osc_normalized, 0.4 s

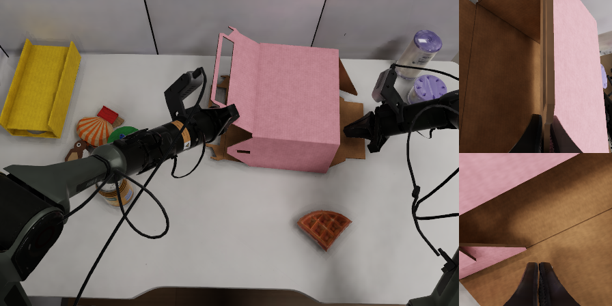R 428 -276 47, 12 74 -66, 86 -41 -30, 0. L 406 -4 157, 58 -67 -46, -6 -60 80, 2. Camera 10 5 863, 40 -1 -91, 0 -100 1

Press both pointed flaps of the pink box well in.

[0.046, 0.144, -0.043, -0.006, -0.038, 0.093, 1.00, 0.000, 0.000, 0.000, 0.000, 0.000, 0.000, 1.00]
